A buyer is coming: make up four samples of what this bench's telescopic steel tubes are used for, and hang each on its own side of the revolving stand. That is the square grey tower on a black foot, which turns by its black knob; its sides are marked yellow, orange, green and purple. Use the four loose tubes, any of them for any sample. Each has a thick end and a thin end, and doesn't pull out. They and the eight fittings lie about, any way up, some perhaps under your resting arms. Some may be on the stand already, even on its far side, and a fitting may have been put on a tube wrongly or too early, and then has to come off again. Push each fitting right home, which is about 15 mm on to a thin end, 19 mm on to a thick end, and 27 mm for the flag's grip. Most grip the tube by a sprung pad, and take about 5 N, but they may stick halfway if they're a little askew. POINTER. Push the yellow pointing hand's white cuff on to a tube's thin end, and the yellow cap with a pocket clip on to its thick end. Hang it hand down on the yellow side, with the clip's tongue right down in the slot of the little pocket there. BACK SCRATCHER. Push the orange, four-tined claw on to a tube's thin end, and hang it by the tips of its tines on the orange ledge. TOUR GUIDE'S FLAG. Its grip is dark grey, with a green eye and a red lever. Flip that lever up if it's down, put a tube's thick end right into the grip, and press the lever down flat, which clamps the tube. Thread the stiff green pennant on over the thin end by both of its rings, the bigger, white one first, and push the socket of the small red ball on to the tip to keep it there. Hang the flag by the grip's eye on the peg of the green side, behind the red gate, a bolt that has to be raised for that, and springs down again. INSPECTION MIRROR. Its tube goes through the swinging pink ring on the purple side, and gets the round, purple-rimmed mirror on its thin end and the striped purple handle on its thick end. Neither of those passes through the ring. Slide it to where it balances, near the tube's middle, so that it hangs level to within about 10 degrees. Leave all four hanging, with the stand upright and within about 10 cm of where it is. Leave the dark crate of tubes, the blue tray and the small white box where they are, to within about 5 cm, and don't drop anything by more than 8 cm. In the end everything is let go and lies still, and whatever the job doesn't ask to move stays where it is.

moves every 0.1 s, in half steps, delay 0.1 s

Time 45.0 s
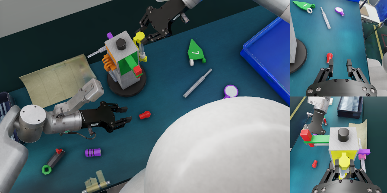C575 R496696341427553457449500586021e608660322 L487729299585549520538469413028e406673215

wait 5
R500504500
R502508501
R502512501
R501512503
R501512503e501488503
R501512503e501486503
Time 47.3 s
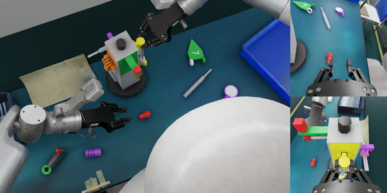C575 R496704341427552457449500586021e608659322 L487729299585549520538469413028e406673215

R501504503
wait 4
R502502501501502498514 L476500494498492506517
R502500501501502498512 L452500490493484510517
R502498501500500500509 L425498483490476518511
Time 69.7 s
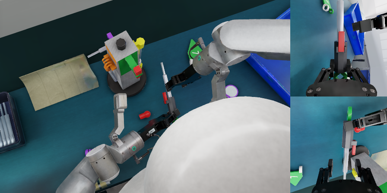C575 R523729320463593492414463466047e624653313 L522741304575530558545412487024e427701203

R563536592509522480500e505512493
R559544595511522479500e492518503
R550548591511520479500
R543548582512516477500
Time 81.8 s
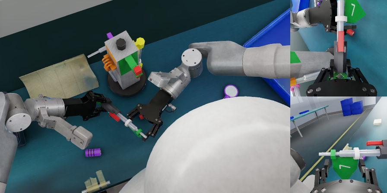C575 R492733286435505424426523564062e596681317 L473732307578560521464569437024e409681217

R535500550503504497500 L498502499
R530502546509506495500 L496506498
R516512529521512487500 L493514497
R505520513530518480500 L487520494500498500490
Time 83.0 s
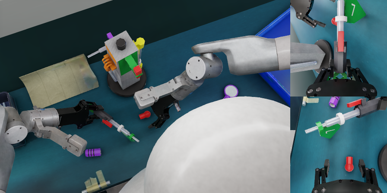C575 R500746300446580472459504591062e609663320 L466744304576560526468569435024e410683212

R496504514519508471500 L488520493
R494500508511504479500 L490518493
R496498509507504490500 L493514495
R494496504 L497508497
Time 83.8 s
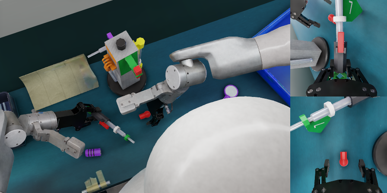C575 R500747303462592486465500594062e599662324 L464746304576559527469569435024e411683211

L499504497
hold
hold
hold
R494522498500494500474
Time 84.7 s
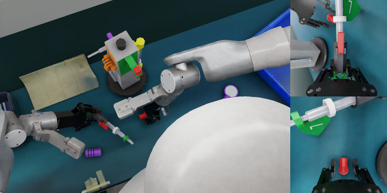C575 R497754302463591485461499592037e594664325 L464747303576560527469569435024e411683211

R499512497
hold
hold
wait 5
R500500500500500500463
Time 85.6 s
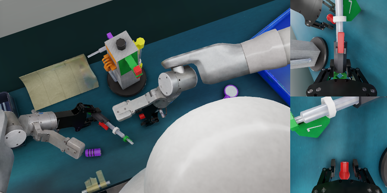C575 R496756301463592484461500592037e593666325 L464747303576560527468569435024e411683211

R500500500500500500463
R500500500500500500476
R500500500500500500485
R500500500500500500485
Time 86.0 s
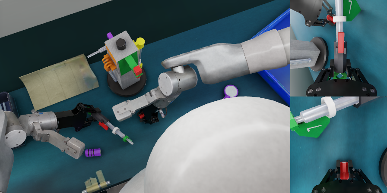C575 R496757301463592484461500592015e593665325 L464747303576560527468569435024e411683211

R500500500500500500485
R502478501501498503490 L503500499498498499490
R503456503
R512452514513488510490 L511500490485490495490
R517462521524478519490 L518498484474484491490
R534468521533468525490 L526496474464478487490
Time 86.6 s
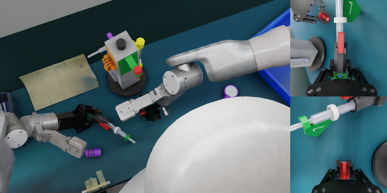C575 R497750303458590488455491589015e598661324 L465748302575560525473564428024e410683211

R543466527539462530490 L532494470454472485490
R546466529539462530490 L537496464448470484490
R545466528539464532490e599478453 L538496462446468483490
R542468525537466531490e593488446 L539496460444466483490
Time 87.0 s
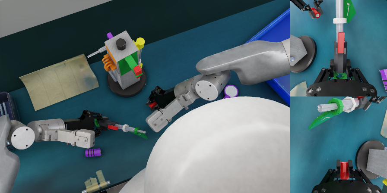C575 R504743309440580498438455565015e613654320 L471747295577560521497536407024e409680208

R541476520532470527490 L540498458444468483490
R532478516530472526490 L542498459445468481490e506506481
R526478516530472526490 L541498461445466481490e507508479
R519484512529474523490 L541496461445466481490
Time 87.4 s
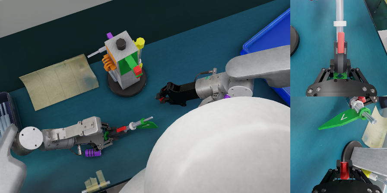C575 R511736312423563499440426531015e628651310 L480747286581557516527488404024e409680204

R513488510527478523490 L539496460444468483490
R504492502524480521490 L538496462444468483490
R498496499523480518490e508516491 L538496462445466481490
R490498493522482514490e499518497 L536498463449470482490
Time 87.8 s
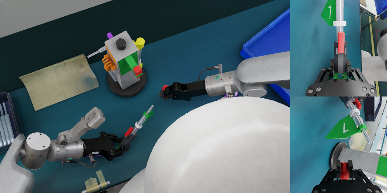C575 R512734313414552497448415508015e632652307 L486747280584553514543452423024e410680201

R484500491520488513490 L533500464452474486490
R481498489515490511490 L526496474465480489490
R484502491510492507490 L519496480475486492490e511508481
R493502497506496502490 L508498491486492496490e508508486
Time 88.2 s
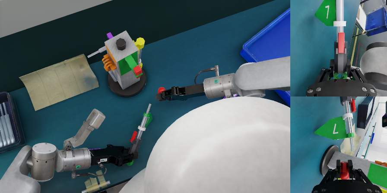C575 R509733311410544495456411492015e631654307 L492747273586549513548428450024e411680198

L507496499
L504496502
L504496502
L504496502
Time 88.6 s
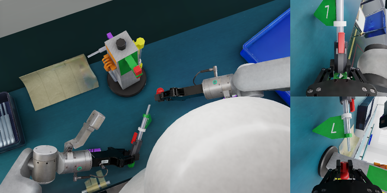C575 R508734311410544495457410490015e630655308 L493747273586549513549426454024e412681196

L502496501
L502496501
hold
hold
hold
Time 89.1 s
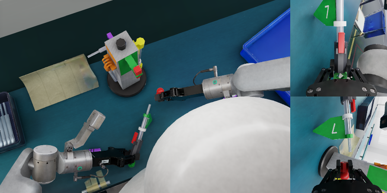C575 R508734311410544495457410490015e630655308 L493747273586548513549426454024e412681196

hold
hold
hold
hold
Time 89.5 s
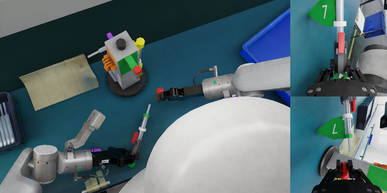C575 R508734311410544495457410490015e630655308 L493747273586548514549426454024e412681196

R493496497499492497490
R486494492498482495490
R478490495500478496490
R477488497500478496490
R482492492500482496490
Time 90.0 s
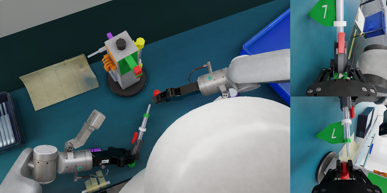C575 R506733309413547483455412486015e627654311 L493747273586548514549426454024e412681196

R484496491501488498490
R490498493
R496498498
hold
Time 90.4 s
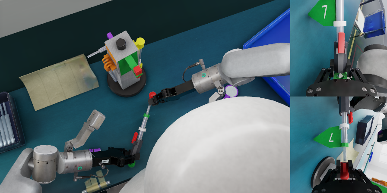C575 R504733307416549477454413483015e623653314 L493747273586548514549426454024e412681196

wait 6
R498500499497500501490
R497502497
R496504494
R495504491
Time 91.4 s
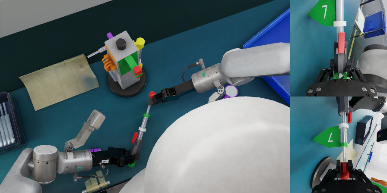C575 R503733307415548477455412484015e623653314 L493747273586548514549426454024e412681196

R497502492
R498502490494502493490
R498502490493506486490
R495498487494506484490
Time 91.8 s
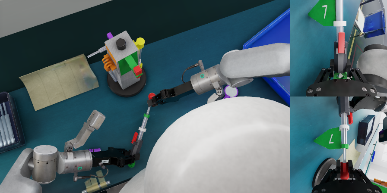C575 R503734306417551477451414487015e623653314 L493747273586548513549426454024e412681196

R496498485494504484490
R494498489499500497490 L501498503
R493498486502494510490 L502498505
R498504484502494512490 L503496508
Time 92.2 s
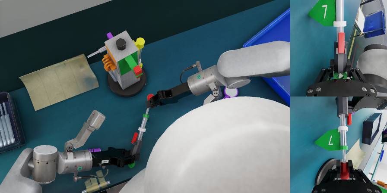C575 R502733305419555479446416489015e622652315 L493747273586549513549426454024e412681196

R501508483502494512490 L504496511
R500508485502494512490 L503494512
R501508487500496509490 L502496510
R502506486 L501496507
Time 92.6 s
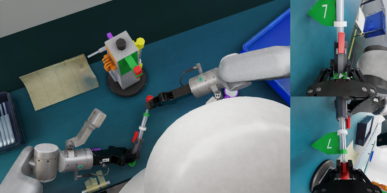C575 R501733305415548478455412484015e622654315 L493747274586549513549426454024e412682197

R502506486 L502496505
R502504486 L502494505
R502504486 L502494505
R502504486 L502494505
R502504486 L502494505
R502504486 L502496505
R502504486 L502496505
R503502488495496496490 L502496505
R503502493494494493490 L502496505
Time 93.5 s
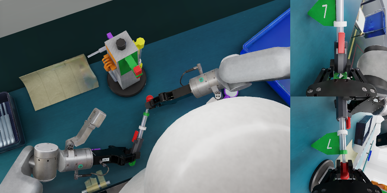C575 R502733305415547478455412484015e622655315 L493747274586549513549426454024e412682197

R504500495495492491490 L500496504
R503498497494492493490 L500496504
R501500494496496494490 L500498504
R498504488496502494490
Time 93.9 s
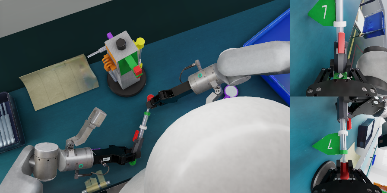C575 R502733305418550473452414485015e621653315 L494746274587548513549426454024e412682197

R498504484495502496490
R497502481500496504490
R497504477504492511490
R500506476500494509490
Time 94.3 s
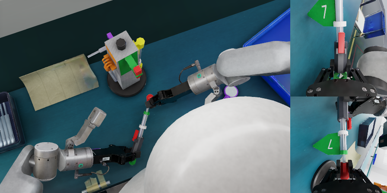C575 R502733305417550475452414484015e621653316 L494746274586549513549426454024e412682197

R501506477
R503506477
R502504479
R502504479
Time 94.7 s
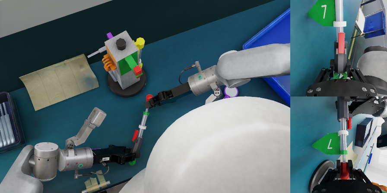C575 R501734305416548475455412483015e621654315 L493747274586549513549426454024e412682197

R503504477
R503504477
R502504479
R502504479
R503504477496496498524
R503504477496496498524
R502504481496496498519
R500504496 L501502494
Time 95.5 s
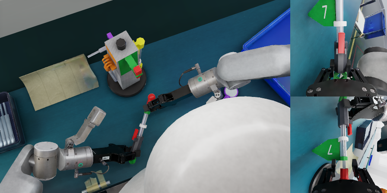C575 R502734302417548473455412483037e621654316 L493746275586548514549426453024e412682198

L501502494
L500502496
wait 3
R521488507
R542476514
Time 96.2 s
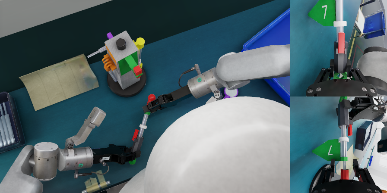C575 R502734302417548472455412484037e622654315 L494746275586548514549426454024e412682197

R546462524496504498500 L497498497
R541456526493508497500 L496496494
R527442538479516489500 L488488488
R520428545465522480500 L481482483
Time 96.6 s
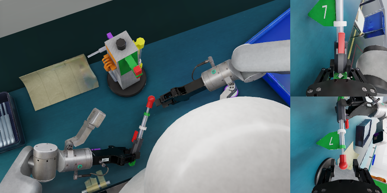C575 R511727306418549472451413492037e629650309 L493745273587548513549426454024e412680197

R506410557461524479500 L475480476
R499402563458528477500e507476494 L475478472
R488404569456528475500e492476508 L471476470
R480408567456528475500 L471476470
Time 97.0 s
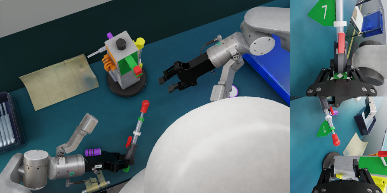C575 R513708318422555469437432537037e630643308 L488740268587548513548426454024e408670193

R467416562456526475500 L471478472
R459420561456528475500 L473478471
R447428558456528475500 L473478471
R438434552455526474500 L473478471
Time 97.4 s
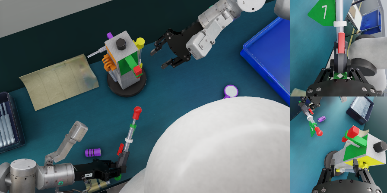C575 R506695328426558465437459566037e623637314 L483736262587548514548426454024e406659191

R434450541458524475500e423490543 L474482474
R432460536464522478500e425500537 L476484474
R445476522471516485500 L483488479
R459484515481510489500 L488490486
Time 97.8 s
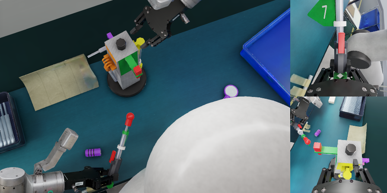C575 R492684336430559460447495585037e608634322 L478732257586548514549426454024e405647191

R480492507490506493500 L494494493
R492496503
hold
hold
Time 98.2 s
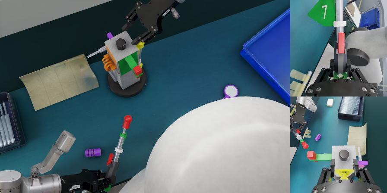C575 R490684337430559459449500586037e603634324 L477731256586548514549426454024e405644191

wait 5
R486514492503500499508
R470528483503500497508
R467534475502498496505
R471534477
R485522485
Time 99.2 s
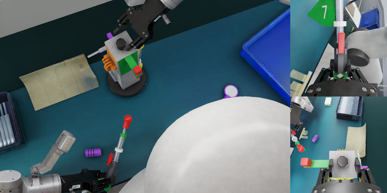C575 R484688335430560461450499587045e600634325 L477731256586548514549426454024e405644191

R498512490
R502506496
R502506496
hold
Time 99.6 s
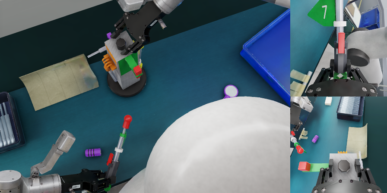C575 R483690334431560460450499586045e599635325 L477731256586548514549426454024e405644191

hold
hold
hold
R500500500500500500460
R502500501500500500460
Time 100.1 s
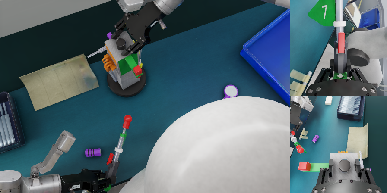C575 R483690333431560460449500586039e599635325 L477731256586548514549426454024e405644191

R502500501500500500467
R500500500500500500477
R500500500500500500476
R500500500500500500476
R499500502500516500490
R499500502500532500490
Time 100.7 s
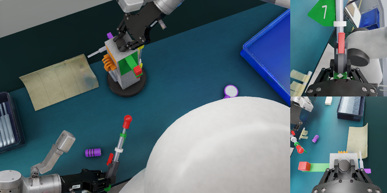C575 R483690334430560462452500587024e600635325 L477731256586548514549426454024e405644191

R502500501500538500490
R502500501500538500490
R502500501500538500490
R503500503500538500490e533524488
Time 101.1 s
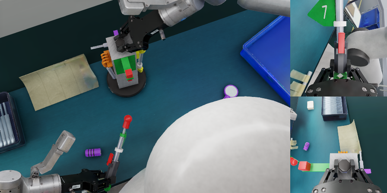C575 R483690334422560482477500597024e608636322 L477731256586548514549426454024e405644191

R503500503500538500490e528528490
R503500503500538500490
R504500502500538500490
R503500503500538500490
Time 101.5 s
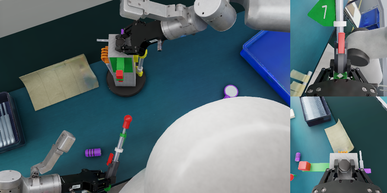C575 R483690335420560507509500600024e613640320 L477731256586548514549426454024e405644191

R501500503501538498490
R502500501501538498490
R500500500502536501490e480524511
R499500502502536501490e472526514
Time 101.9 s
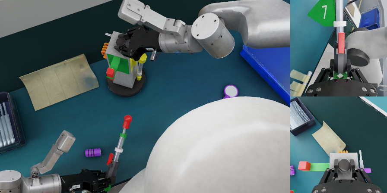C575 R483690336426560530537499593024e611642322 L477731256586548514549426454024e405644191

R499500497498536499490
R498500490498534499490
R496500489500534500490
R495500491500536500490
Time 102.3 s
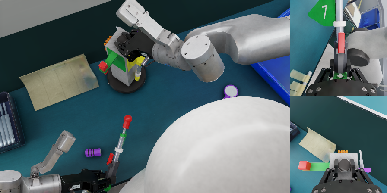C575 R484690337436560548560500580024e604645324 L477731256586548514549426454024e405644191

R495502491500536500490
R495502491500534500490
R491500490497518501490
R490500487e484488502
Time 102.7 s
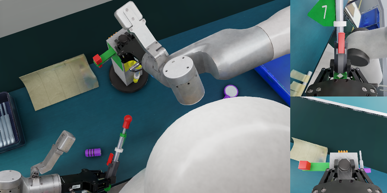C575 R485690338451560564579499562024e591646328 L477731256586548514549426454024e405644191

R491500490e496488500
R490500489
R492500488
R492500488
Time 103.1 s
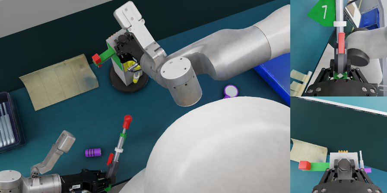C575 R485690338452560564580499561024e590645328 L477731256586548514549426454024e405645191

R492500488
R491500490
R491500490497496501522 L487506516515506505490
R492500488497496501522 L473510532528512510490
R493502491500498500518e494464499 L457512555544516519490
R496500494e492452499 L446512568556522522490
R511482485 L454502567560524524490
